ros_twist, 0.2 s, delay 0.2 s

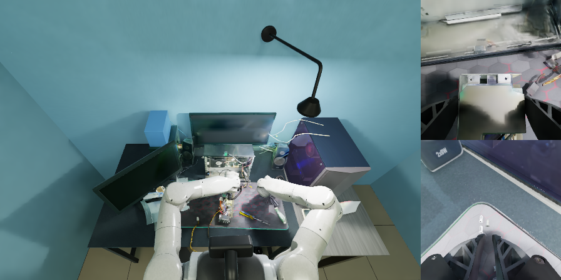R 487 -359 29, 35 -44 -82, -78 -62 0, 12. L 491 -66 52, 34 -6 -94, -18 -98 0, 68. Camera -50 56 1165, 65 -1 -76, -3 -100 -1

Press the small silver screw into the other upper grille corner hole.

right_twist: {linear: {x: 0.012, y: -0.016, z: -0.009}, angular: {x: 0.23, y: 0.15, z: 0.00}}
right_gripper: {position: 0.011}
left_twist: {linear: {x: 0.000, y: 0.000, z: 0.000}, angular: {x: 0.00, y: 0.00, z: 0.00}}
left_gripper: {position: 0.027}
